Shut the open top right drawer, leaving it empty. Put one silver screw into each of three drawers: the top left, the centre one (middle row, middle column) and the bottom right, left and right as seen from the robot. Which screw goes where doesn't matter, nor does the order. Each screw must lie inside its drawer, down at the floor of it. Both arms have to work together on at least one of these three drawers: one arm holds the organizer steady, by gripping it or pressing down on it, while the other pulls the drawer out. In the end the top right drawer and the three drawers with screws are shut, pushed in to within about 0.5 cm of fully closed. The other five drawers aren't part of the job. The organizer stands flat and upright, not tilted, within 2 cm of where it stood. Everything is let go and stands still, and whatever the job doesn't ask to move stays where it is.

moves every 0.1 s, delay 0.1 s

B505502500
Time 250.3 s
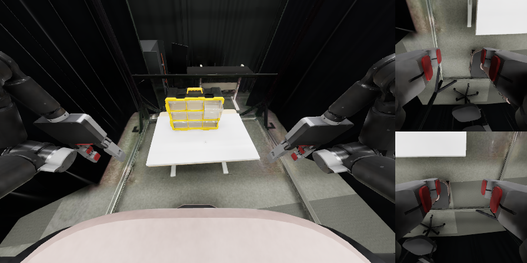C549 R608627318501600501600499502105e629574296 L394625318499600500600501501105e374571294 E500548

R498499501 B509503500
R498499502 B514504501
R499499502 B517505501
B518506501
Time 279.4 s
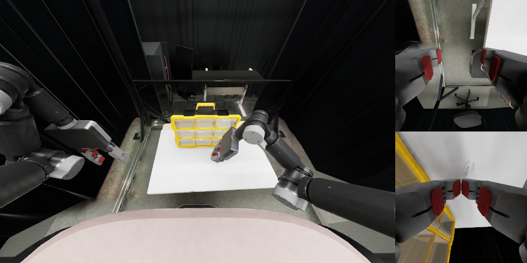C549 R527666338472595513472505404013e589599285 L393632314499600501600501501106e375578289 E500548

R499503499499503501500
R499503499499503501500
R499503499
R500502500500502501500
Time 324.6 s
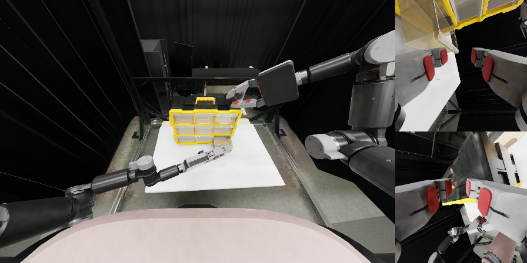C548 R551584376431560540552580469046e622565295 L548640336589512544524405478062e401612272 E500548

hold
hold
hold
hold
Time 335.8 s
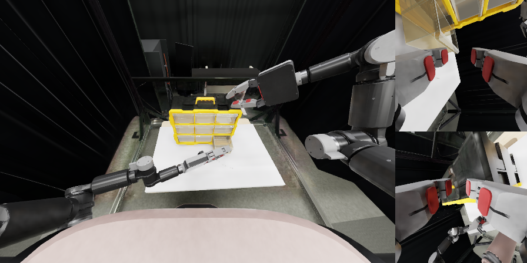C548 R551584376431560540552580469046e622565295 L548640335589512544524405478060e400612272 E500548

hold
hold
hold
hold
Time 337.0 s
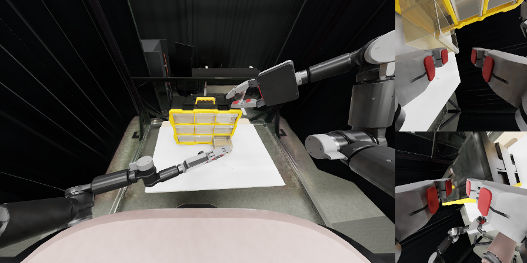C548 R551584376431560540552580469046e622565295 L548640335589512544524405478062e400612272 E500548

hold
hold
R500495500 L500504500
R501489500 L500507500
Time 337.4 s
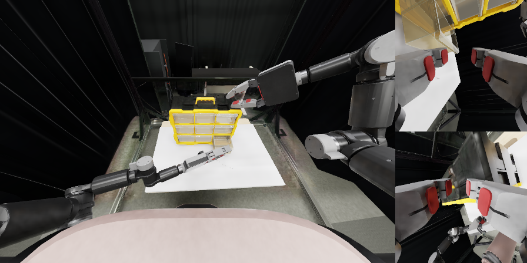C548 R551584376431560540552580469046e622564295 L548640335589512544524405478061e401612272 E500548

R501487501 L500507501
R501490501 L500506501
R506495500 L500505500
R512499500 L499505500
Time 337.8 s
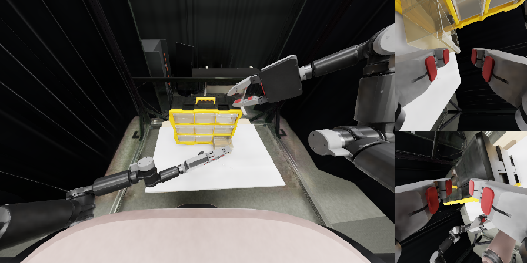C548 R552580376431561540552579469051e622560296 L548641335589512544524405478061e402613270 E500548

R514499500 L499505500
R514499500 L500506500
R514499500 L500506500
R512499500 L500505500
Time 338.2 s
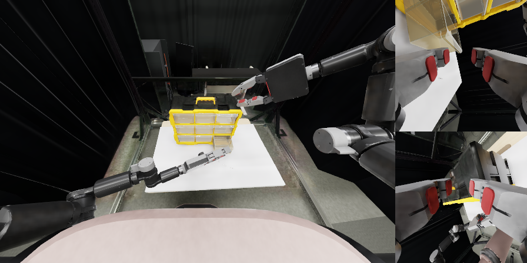C548 R558580376431561540553579469051e625558295 L548643335589512544524405478061e402614269 E500548

R512500501 L498503498
R513501501 L497502496
R514501500 L497502495
R514501500 L497502495
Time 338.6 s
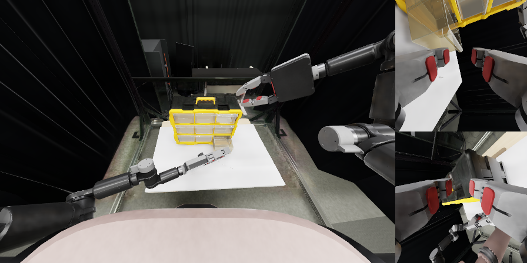C548 R563580376431561540553579469051e627557294 L548644334589512544524405477061e402615268 E500548

R515500500 L497502495
R515500500 L497502495
R511501500 L498502495
R511501500 L495502496
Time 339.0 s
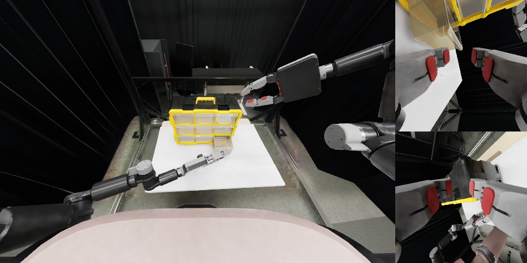C548 R569580376431561540553579469051e630555293 L547644332589512544524406477061e400615267 E500548

R513501501 L493501497
R514501501 L492501497
R515500500 L492501497
R515500500 L492501497
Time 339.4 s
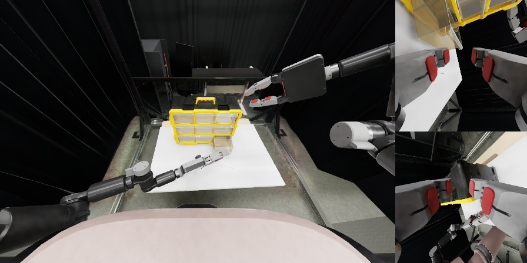C548 R575580376432561540553579469051e632553292 L544644331589512544524406477061e397616266 E500548

R514500500 L492501497
R511500500 L494501498
R506504500500500499500 L491501499
R503508499499500498500 L487500499
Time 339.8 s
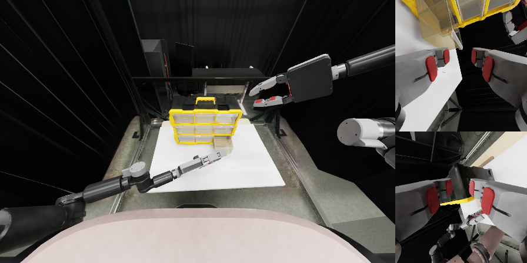C548 R580580376432561540553579469051e634551291 L541643330589512544524406477061e394615265 E500548

R502509499499500497500 L485501500
R502509499500500496500 L485501500
R502509499500499496500 L485500500
R502508499 L488501500
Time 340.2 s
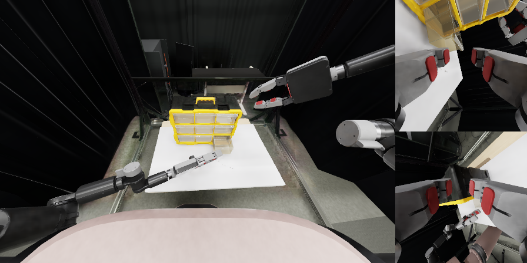C548 R581584376435565539557576469051e634551291 L534643330589512544524406477061e388615264 E500548

R503509499500499496500 L489501501
R504512499500499494500 L488501501
R504514498500499494500 L487500500
R504514498500500494500 L487500500
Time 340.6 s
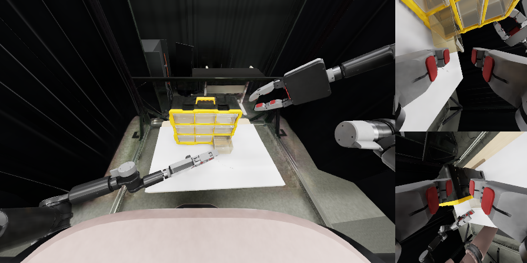C548 R582587376438569538562573469051e634552291 L530643330589512544524406477061e384614264 E500548

R504514498500500494500 L487501500
R504514499500499494500 L487501500
R503510499500499496500 L491501500
R504509499500499496496 L493499502
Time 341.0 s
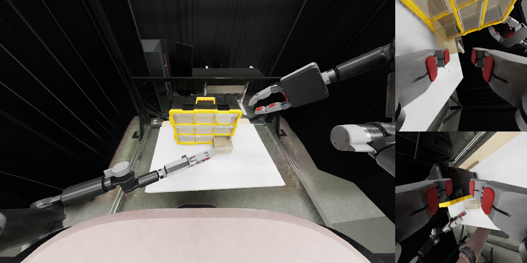C548 R584593375444574538568567470051e633554292 L525642330589512544524406477061e380613262 E500548

R506512499500499494500 L493498503
R506513499500499493500 L493497503499500499500
R505513499500499494500 L493497502
R506513499500500494500 L492497503499499498500
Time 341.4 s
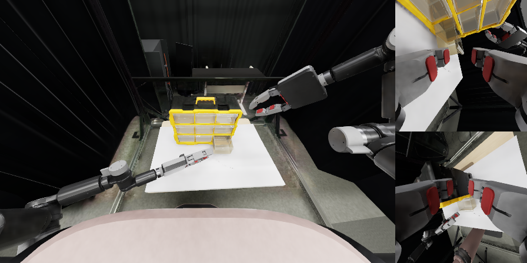C548 R587597374450578537573561471045e632555292 L522641331589511544523405477061e378611262 E500548

R505512499500500494500 L493497503
R505511500501499495500 L492497503e494496501
R505510500501499495500 L489495504499500499500
R505509500500500495500 L488494505
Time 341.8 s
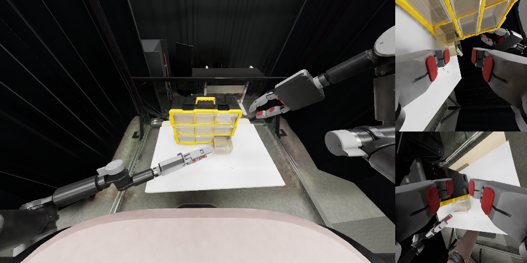C548 R589602374456582537579555472046e632557292 L519639332589510544521405479061e375611261 E500548

R505509500501500495500 L488494505499500498500
R505509500501499495500 L488494505
R505510500500499494500 L487496505
R505510500500500494500 L488495504499499499500
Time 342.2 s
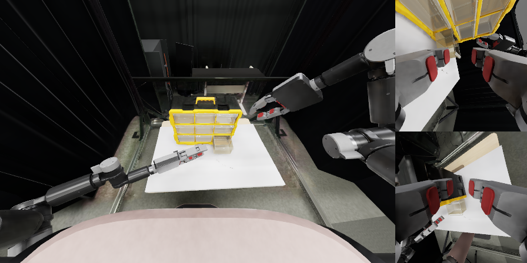C548 R591606374462584538583549473045e632559293 L514636334589509544519404479061e372609260 E500548

R503506500501500497500 L492497503
R503505500501499497500 L492497503
R504507501501499496500 L490495503
R504509501501500495500 L488495504500500499500
